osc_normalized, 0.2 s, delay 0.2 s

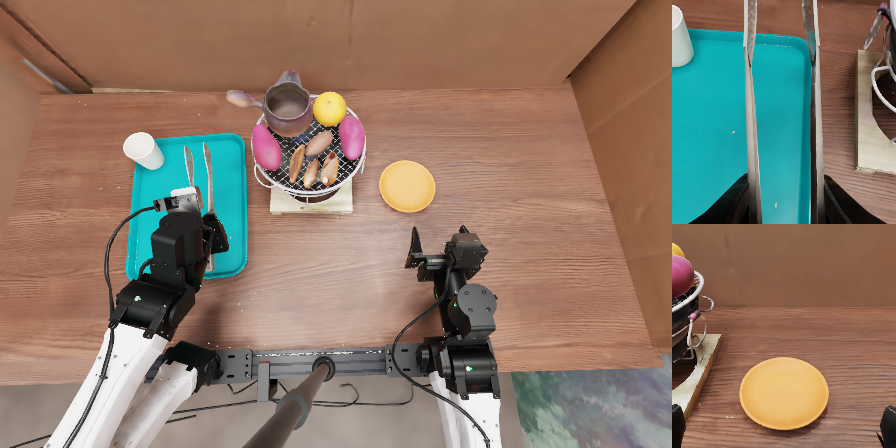R 246 -248 217, 98 0 -21, 0 -100 0, 93. L 294 219 213, 79 10 -61, 15 -99 3, 32. Camera 66 -30 849, 31 -2 -95, -3 -100 1

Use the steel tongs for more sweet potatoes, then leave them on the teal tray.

[0.000, 0.000, 0.000, 0.000, 0.000, 0.000, -1.00, 0.116, 0.096, -0.226, -0.004, -0.011, 0.041, 0.37]
